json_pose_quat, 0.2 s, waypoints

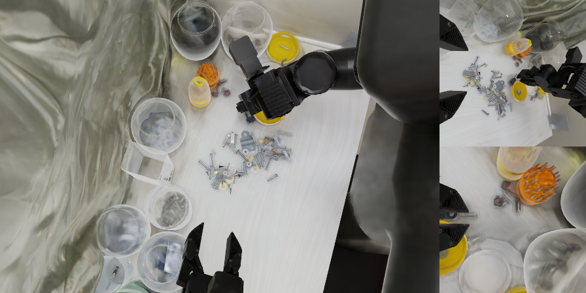R 211 -166 43, 17 -17 -97, -70 -72 0, 16. L 193 168 217, 13 -77 -63, -98 0 -20, 56. Camera 183 169 1049, 6 -20 -98, -96 -29 0
{"right": {"position": [0.211, -0.166, 0.043], "rotation": [0.047, 0.920, -0.373, 0.114], "gripper": 0.016}, "left": {"position": [0.193, 0.168, 0.217], "rotation": [0.232, 0.607, -0.669, 0.362], "gripper": 0.056}}

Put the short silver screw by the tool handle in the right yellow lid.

{"right": {"position": [0.212, -0.163, 0.043], "rotation": [0.044, 0.919, -0.376, 0.112]}, "left": {"rotation": [0.232, 0.607, -0.669, 0.361]}}
